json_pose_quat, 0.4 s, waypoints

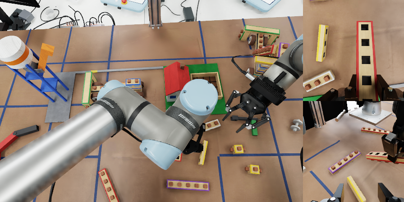R 382 -248 198, -54 60 -59, 73 68 2, 51. L 376 -87 148, 3 4 -100, 12 99 4, 31. Camera 192 -19 828, 41 5 -91, 0 -100 -5
{"right": {"position": [0.382, -0.248, 0.198], "rotation": [0.412, -0.353, -0.818, -0.191], "gripper": 0.051}, "left": {"position": [0.376, -0.087, 0.148], "rotation": [0.013, 0.063, 0.998, 0.020], "gripper": 0.031}}

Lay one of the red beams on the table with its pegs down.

{"right": {"position": [0.368, -0.278, 0.189], "rotation": [0.384, -0.417, -0.799, -0.202]}, "left": {"position": [0.377, -0.087, 0.126], "rotation": [-0.063, 0.047, 0.997, 0.016], "gripper": 0.000}}
